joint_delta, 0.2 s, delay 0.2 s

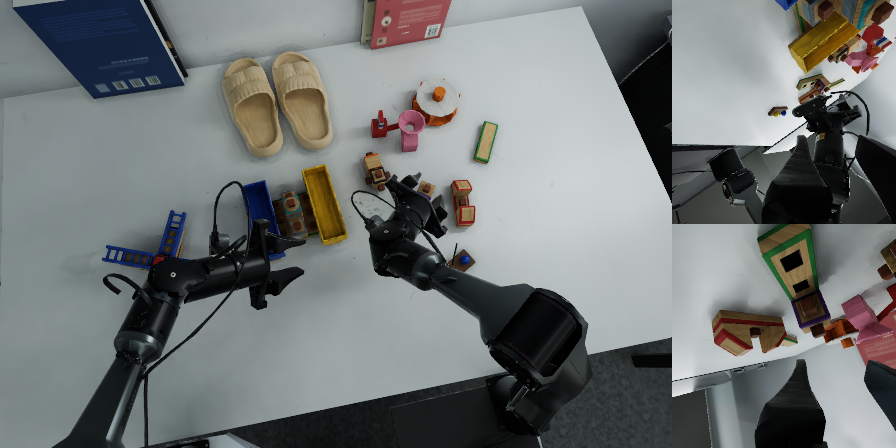R joints 35 110 -63 -66 57 -39, 402 -223 98, 62 -53 -57, 77 57 30, 54. L joints -18 89 -58 -63 49 -41, 300 42 180, 18 -78 -60, 80 -24 55, 47. Camera 118 13 930, 29 -6 -96, -19 -98 0

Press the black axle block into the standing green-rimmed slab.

R469501430593478583505 L500500500500500500501
